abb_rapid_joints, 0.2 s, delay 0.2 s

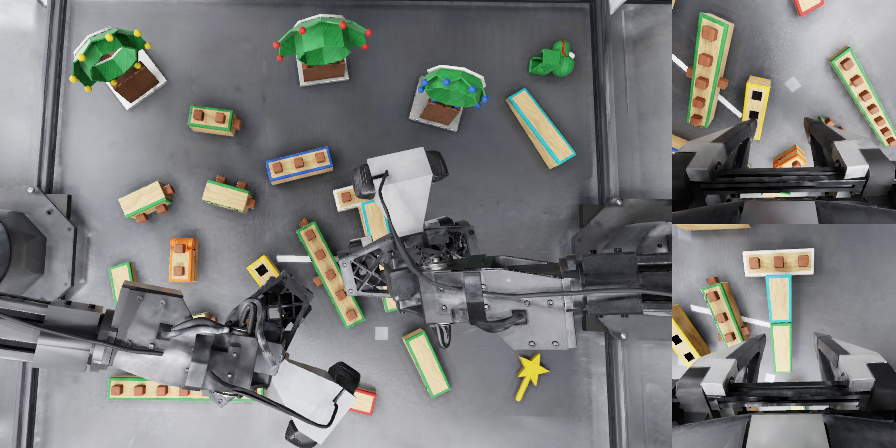R joints 4 6 19 -16 64 86, 25 -92 110, 22 5 -97, 27 -96 1, 51. L joints -12 13 8 0 70 26, -85 73 106, 0 3 -100, -79 62 2, 51. Camera -7 -11 712, 9 -1 -100, 2 -100 1
T_ROB_R: MoveAbsJ [4.1,6.2,18.8,-16.3,63.6,86.2], vmax, fine, tool0;
T_ROB_R: g_MoveTo 50.8;
T_ROB_L: MoveAbsJ [-12.5,13.4,8.5,-0.3,69.9,26.4], vmax, fine, tool0;
T_ROB_L: g_MoveTo 51.4;

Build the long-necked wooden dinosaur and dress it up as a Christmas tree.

T_ROB_R: MoveAbsJ [-3.9,4.4,15.1,-15.3,67.0,77.2], vmax, fine, tool0;
T_ROB_R: g_MoveTo 51.9;
T_ROB_L: MoveAbsJ [-16.4,19.6,0.0,0.0,70.8,13.7], vmax, fine, tool0;
T_ROB_L: g_MoveTo 52.0;
